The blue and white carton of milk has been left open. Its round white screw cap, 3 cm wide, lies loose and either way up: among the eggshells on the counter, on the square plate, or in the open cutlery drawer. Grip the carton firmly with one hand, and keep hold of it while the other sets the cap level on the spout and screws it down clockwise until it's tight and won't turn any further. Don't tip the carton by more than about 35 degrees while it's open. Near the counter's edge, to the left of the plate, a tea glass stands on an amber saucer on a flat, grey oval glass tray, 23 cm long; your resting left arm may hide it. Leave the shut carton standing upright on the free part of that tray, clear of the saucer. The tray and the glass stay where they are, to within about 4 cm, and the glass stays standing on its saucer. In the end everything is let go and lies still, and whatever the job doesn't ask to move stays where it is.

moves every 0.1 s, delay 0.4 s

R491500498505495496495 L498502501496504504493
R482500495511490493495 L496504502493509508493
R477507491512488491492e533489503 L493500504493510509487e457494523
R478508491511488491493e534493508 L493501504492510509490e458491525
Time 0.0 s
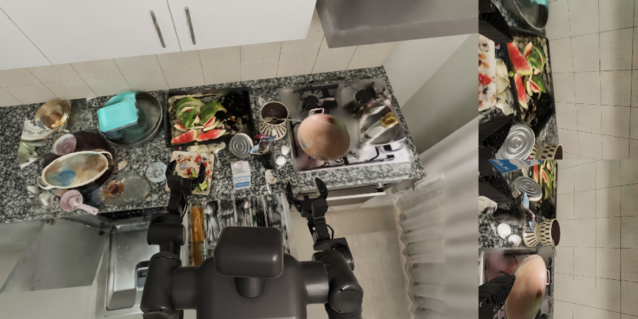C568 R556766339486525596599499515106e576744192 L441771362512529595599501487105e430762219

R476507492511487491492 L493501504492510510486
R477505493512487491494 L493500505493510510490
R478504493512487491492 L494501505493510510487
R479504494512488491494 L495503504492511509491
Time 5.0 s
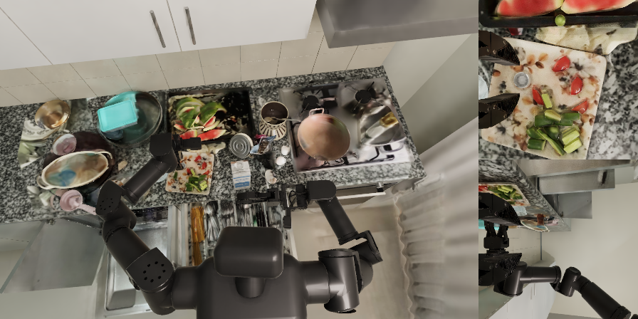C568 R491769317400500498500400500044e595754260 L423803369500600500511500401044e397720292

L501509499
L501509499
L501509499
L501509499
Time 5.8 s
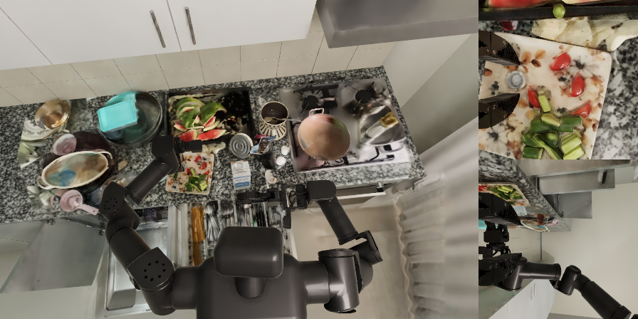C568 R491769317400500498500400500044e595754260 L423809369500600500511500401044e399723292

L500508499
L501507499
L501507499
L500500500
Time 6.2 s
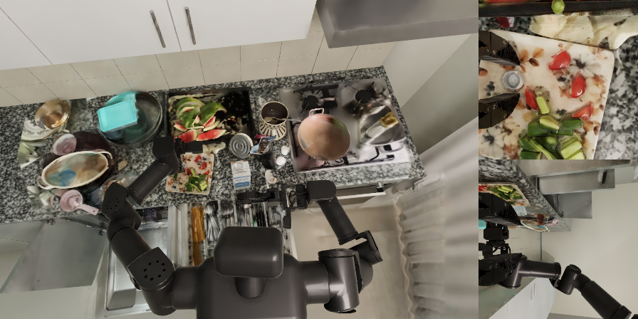C568 R491769317400500498500400500044e595754260 L423812369499600500511500401044e400724292

L500500500
hold
hold
L500497499
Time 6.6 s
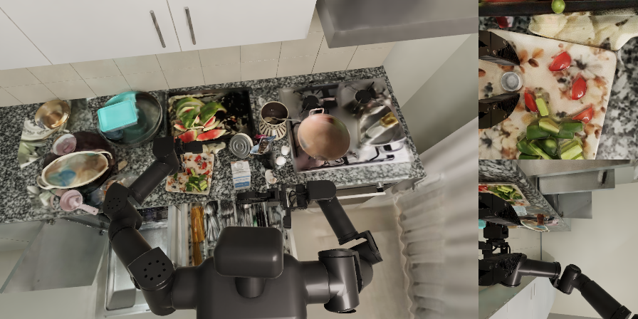C568 R491769317400500498500400500044e595754260 L423813370500600500511500401044e400724292

L500494499
L500494500
L499497501
hold
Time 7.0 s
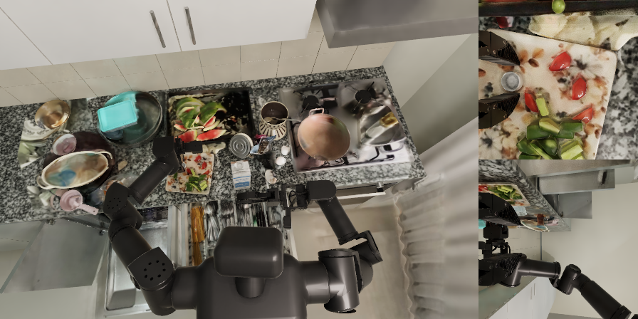C568 R491769317400500498500400500044e595754260 L423813370500600500511500401044e401724292

hold
hold
L499499499
L499500498
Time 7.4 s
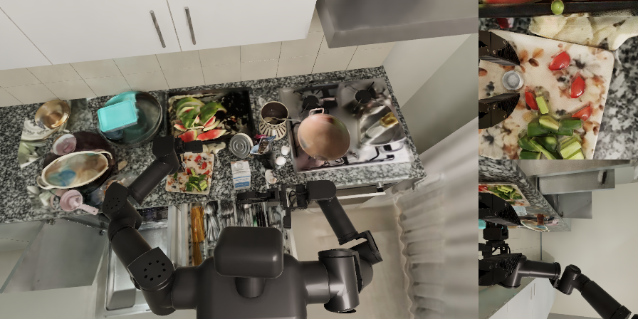C568 R491769317400500498500400500044e595754260 L424811370500600500511500401044e400724292

L500500498501500500460
L500501498500500500460
L500500499500500500466
L500500500500500500472
L501500500500500500472
L501500500500500500472
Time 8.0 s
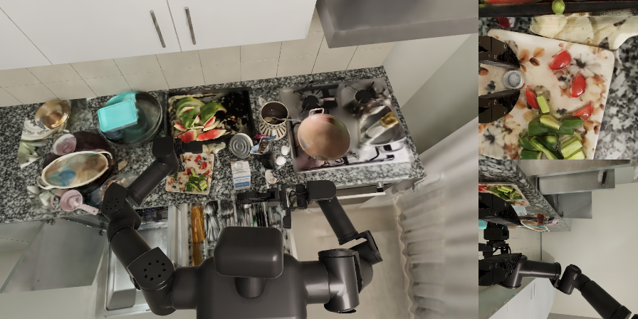C568 R491769317400500498500400500044e595754260 L423811369500600500511500401030e399723292

L502485499500500494490
L503470498501500488490
L500463500502500487490
L507467492501501487490
Re505496503 L515470485501501485490
Re506496503 L513476485501501487490
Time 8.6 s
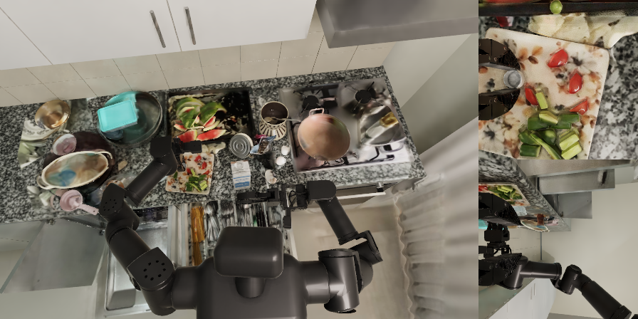C568 R491769317400500498500400500044e595754260 L424808368505600500511499401030e397723290

L514479484501501488490
L518478480501501486490
L516479480501500487490
L515479480501500488490
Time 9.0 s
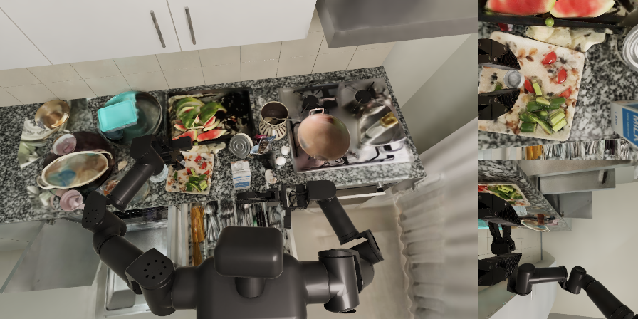C568 R491769317400500498500400500044e596753260 L428794364527596502510499401030e388719282

L519478478501501486490
L517480480501501487490
L515481480501501488490
L518479478501501486490
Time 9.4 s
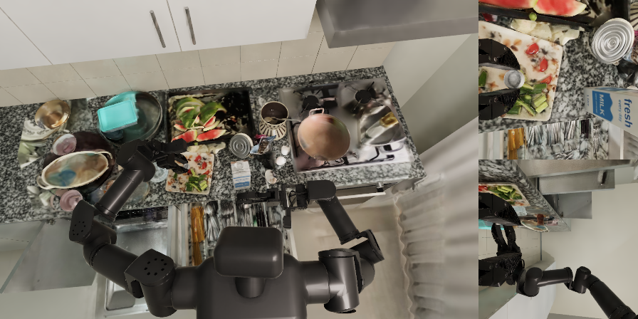C568 R491769317400500498500400500044e597753260 L436785356544590503509499400030e382717274

L515481480501500488490
L515483479500500487490
L519482476501501484490
L513488482501501488490
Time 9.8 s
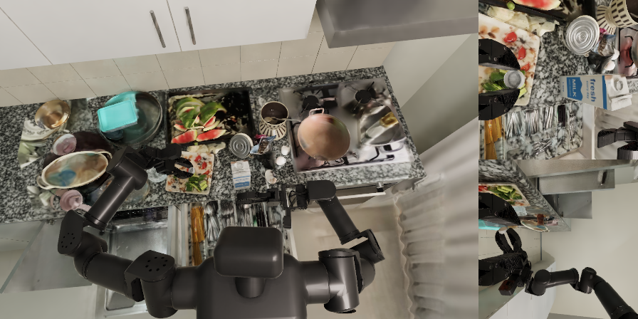C568 R491769317400500498500400500044e597753260 L442777349559581504508499400030e377715267

L512491480500501487490
L517489477500501483490
L517494473500501481490
L518497473500501481490
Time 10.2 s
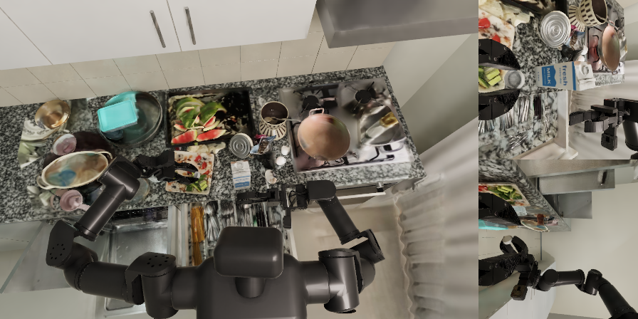C568 R491769317400500498500400500044e597753260 L450770341574567505507499400030e374711259

R488500499 L515504474500500481490
R476500499 L514508475500500481490
R481499498e492503505 L507509484498500489490
R483499499e494502505 L507508486498500490490
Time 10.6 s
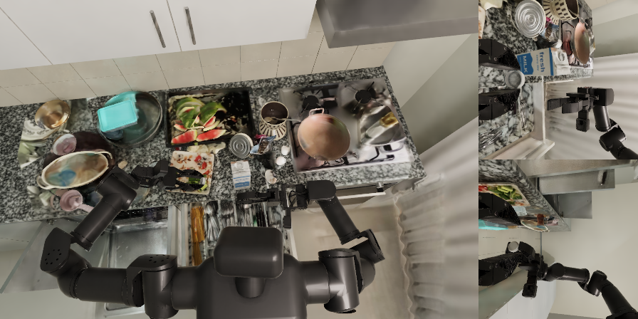C568 R491769317400500498500400500044e596753260 L458764332590544504505500400030e372710253

R483501500 L508504487500500488490
R480499498 L509509484499501488490
R489500499 L504506491499500493490
R491500499 L504504494500500494490
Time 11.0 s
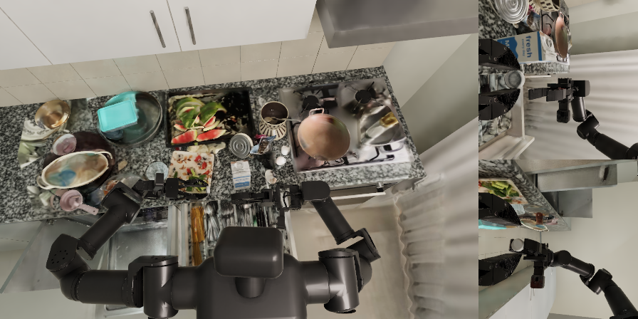C568 R484769317400500498500400500044e594754261 L462766325596527504504500400030e373714250

R491501500 L504503494500500494490
R490501499500499500500 L505504493500500494490
R491501500 L503504494500500495490
R492501500 L503504494499500495490
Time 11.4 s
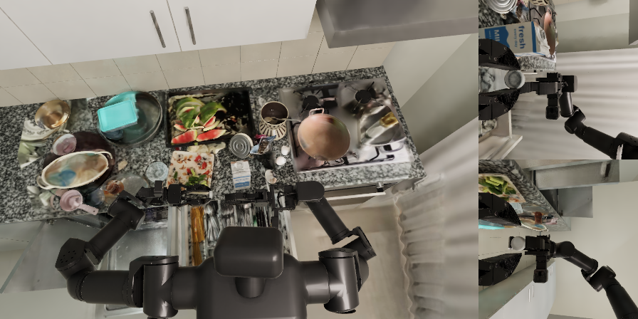C568 R479769317400500498500400500044e591756262 L465768321599514503503500400030e375721249

R492501500 L503503494499500494490
R492502500 L504503494500500494490
R494502500 L503503496500500497490
R498502500 L501502498
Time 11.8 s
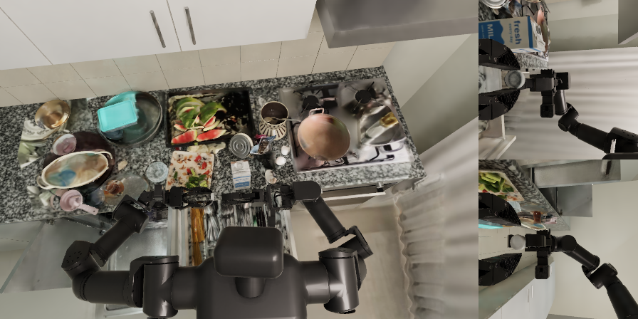C568 R475768317400500497500400500044e589756263 L467768318600506503503501400030e377725248

hold
hold
hold
R496501500
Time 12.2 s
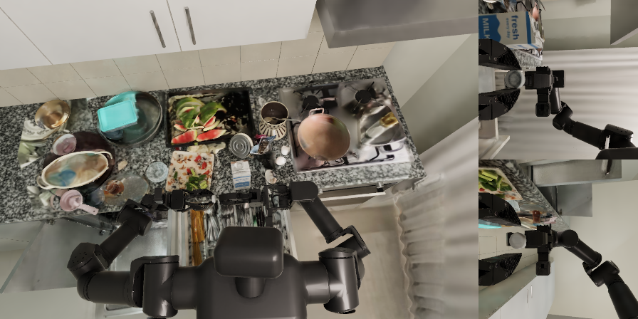C568 R473768316400500497500400500044e587757263 L468769316600500503503501400030e379728248

R493500500
R491499500
R492500500
R492500500
R492500500
R495500500
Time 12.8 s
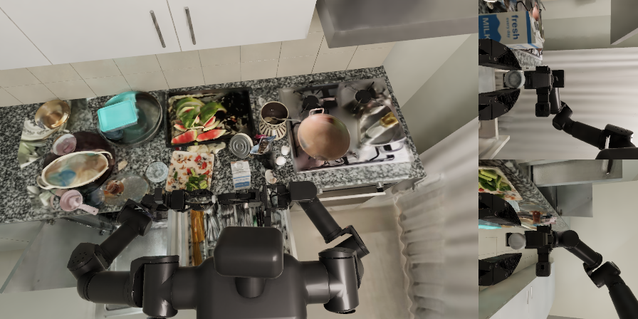C568 R471768316400500497500400500044e586757263 L468769316600500503503501400030e379728248

R498500500
hold
R499500500500500500460
R499500500500500500460
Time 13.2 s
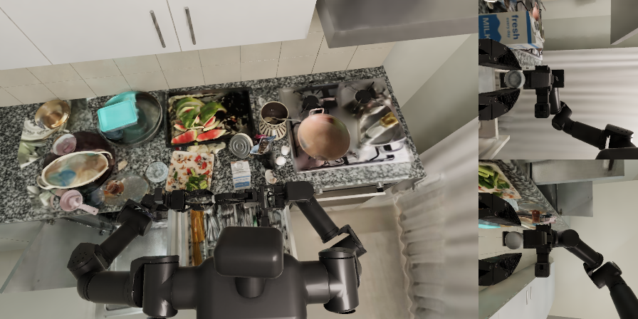C568 R468768316400500497500400500044e584758264 L468769316600500503503501400030e379728248

R499500500500500500464
R500501500500500500470
R500501500500500500470
R500501500500500500470
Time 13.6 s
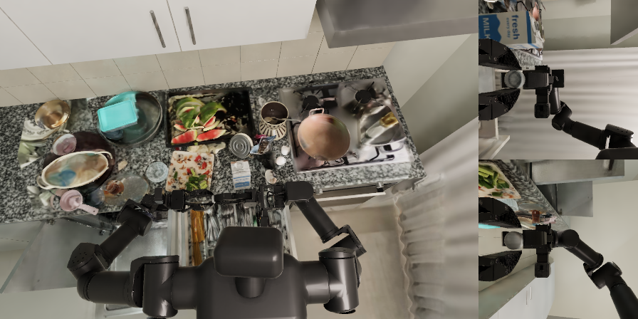C568 R468768316400500497500400500033e584758264 L468769316600500503503501400030e379728248

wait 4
L500500500500500500522
L500500500500500500522
L500500500500500500519
R500498499 L500500501500500500508
R500498499
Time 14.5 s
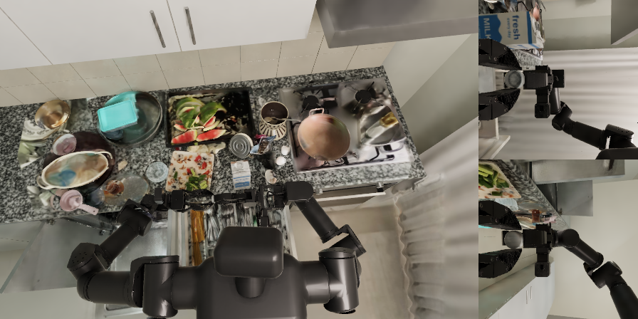C568 R468768317400500497500400500030e584758264 L468769316600501503503501400030e379728248

hold
hold
hold
R515500500503498496490 L495500500
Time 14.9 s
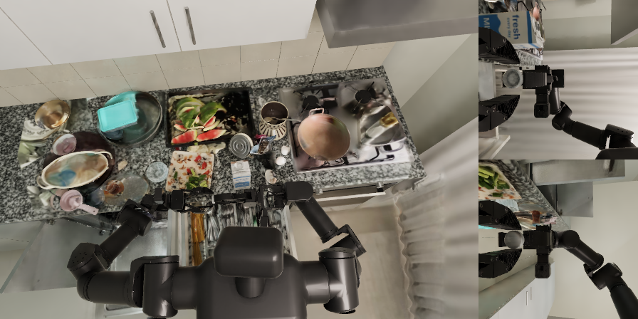C568 R468769317400500497500400500030e584758264 L468769316600500503503501400049e379728248

R530501500506496493490 L489500500
R536500504508496492490 L486501500
R535500501509495490490 L486503504500499501509
R535501499511494487490 L486504508500498501509
R531502498512494486490 L493504514500498502521
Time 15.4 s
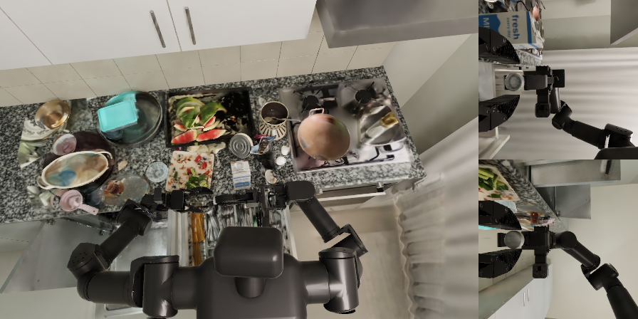C568 R472769315400503495497400498030e587757265 L467769316600500502502501400049e379728248

R525501496512494487490 L500505517500498503517
R522502494512493487490 L504505518500498503525
R523503494512493487490 L505505518500497503518
R523503495512493487490 L507504518500497502521
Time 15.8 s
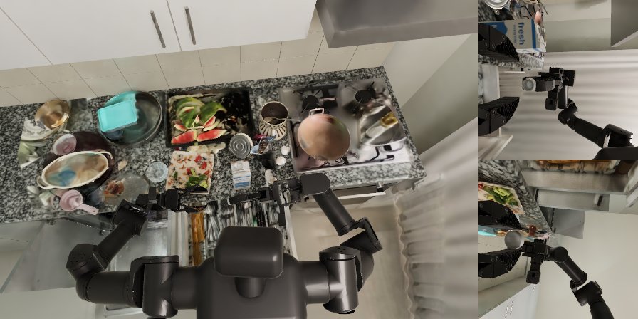C568 R486770315403520488482403484030e597750268 L462770318600501504504500400058e378728248

R522503495511493486490e520475510 L508504517500498502514
R522503495511493486490e520473510 L508505516500498502514
R522504494512493486490 L509504516500498502509
R522504493512493487490 L510504516500498502509
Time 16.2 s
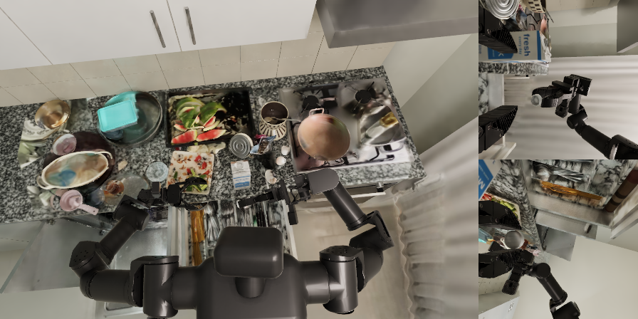C568 R495772312410539484467412467030e603743271 L463772325600505507507500400084e380730250

R522503493511493487490 L511504516501499502506
R522503494511493487490e514476506 L511504515501499502505
R522503493511493487490e514474507 L511504514500498502500
R523504494512493486490 L512504513
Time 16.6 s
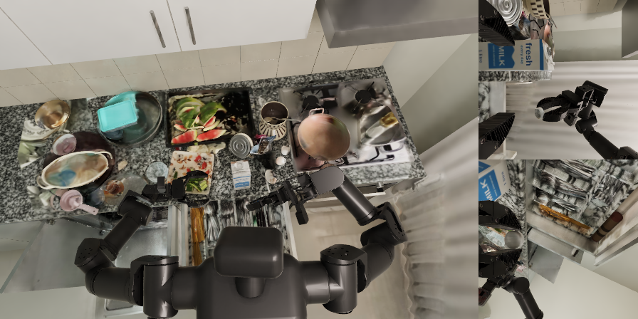C568 R504774310421559484455426450030e610734274 L467774331599508510510499400100e382733253

R522503493511493486490 L513505512500499502500
R512501496507495492490 L508503508
R511501497506496494490 L506502507
R513503497507496492490e507483503 L508503508500499501500
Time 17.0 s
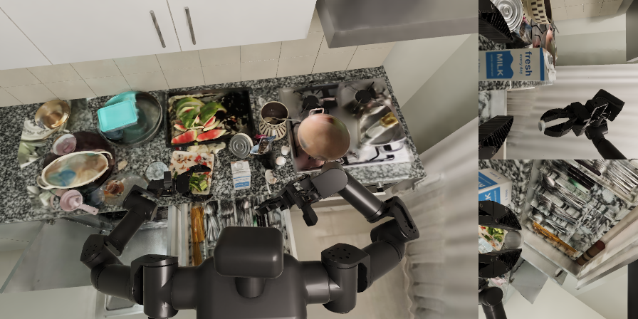C568 R513776307435575487449444435030e615727276 L471776337599510512512500401105e385736256

R514502496507496492490e507480504 L509504507
R508500498504497495490 L505503503
R506500500503498496490 L504502503
R506501499504498496490 L503503504
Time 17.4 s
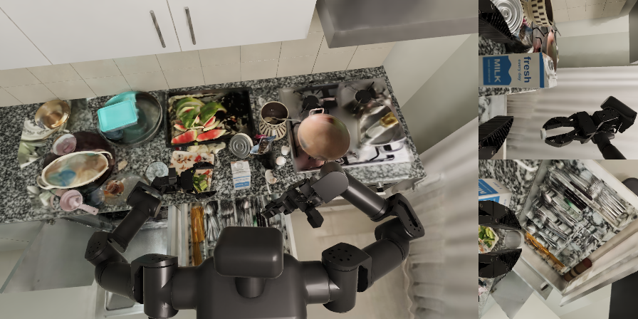C568 R519777305446583492447458426030e616722277 L475777341598512513513500401105e387737258

R507501498504497496490 L504503504499499501500
R508501498504497495490e503488503 L504503504
R507500499504498495490e503486504 L505501503
R507500499504498496490 L505501504
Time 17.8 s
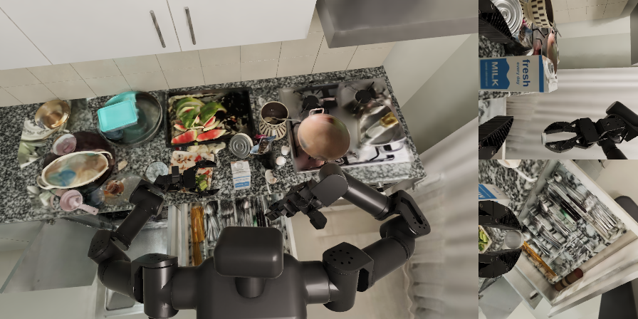C568 R523778304452588495447467422030e618717279 L477777343598512514514500401105e389739260

R504500500502499498490 L503503502
R502500501 L501502500
hold
hold
